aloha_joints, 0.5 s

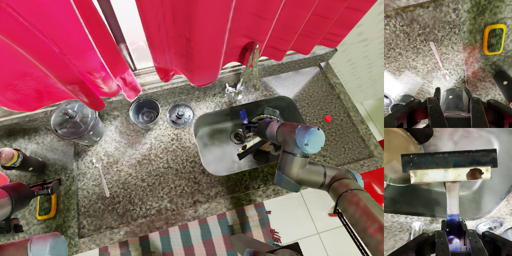R joints 63 -86 133 -163 -65 -36, 552 -314 129, 55 20 -81, -28 96 5, 25. L joints 89 -101 120 -131 -98 8, 481 389 251, 37 -14 -92, 19 98 -7, 42. Camera 289 -16 919, 36 -9 -93, -25 -97 0
[1.545, -1.771, 2.088, -2.280, -1.705, 0.138, 0.48, 1.092, -1.502, 2.315, -2.851, -1.132, -0.633, 0.28]

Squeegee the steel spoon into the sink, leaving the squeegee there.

[1.545, -1.771, 2.088, -2.280, -1.705, 0.138, 0.48, 1.003, -1.344, 2.022, -2.523, -1.143, -0.958, 0.00]
